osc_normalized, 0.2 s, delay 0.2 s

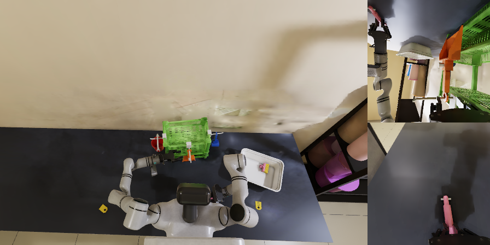R 164 -155 14, -7 45 -89, 99 16 1, 15. L 384 68 247, 29 -95 -8, 94 30 -14, 39. Camera -126 14 1422, 54 2 -84, 3 -100 -1

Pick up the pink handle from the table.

[-0.001, 0.000, 0.041, 0.000, 0.000, 0.000, 1.00, 0.000, 0.000, 0.000, 0.000, 0.000, 0.000, -0.25]
